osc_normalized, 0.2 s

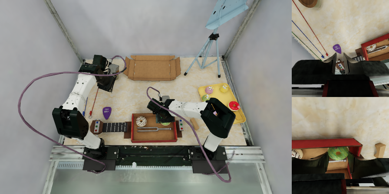R 198 -79 32, 36 -10 -93, 0 -99 11, 60. L 330 256 189, 34 -15 -93, -42 -91 0, 24. Camera -162 0 960, 50 4 -87, 1 -100 -4

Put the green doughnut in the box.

[-0.004, -0.001, 0.000, -0.001, 0.013, 0.000, -0.67, 0.000, 0.000, 0.000, 0.000, 0.000, 0.000, 0.47]
